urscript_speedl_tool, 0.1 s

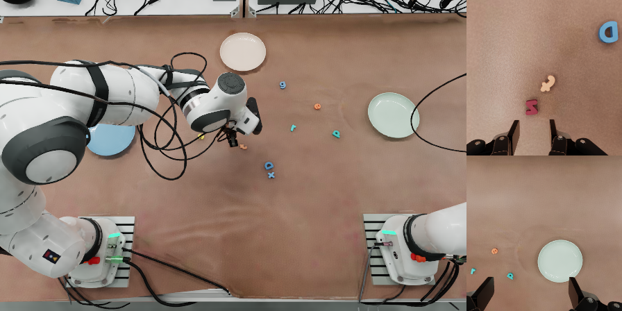R 531 614 640, 1 100 -2, 100 -1 -3, 89. L -19 957 386, 0 100 -2, 18 -2 -98, 39. Camera 1027, -1 95 32, 100 1 0

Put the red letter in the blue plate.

speedl(in_tool([0.000, 0.000, 0.000, 0.00, 0.00, 0.00]), a=5) # right
rq_move(0) # right
speedl(in_tool([-0.004, 0.000, -0.007, 0.00, 0.00, 0.00]), a=5) # left
rq_move(141) # left
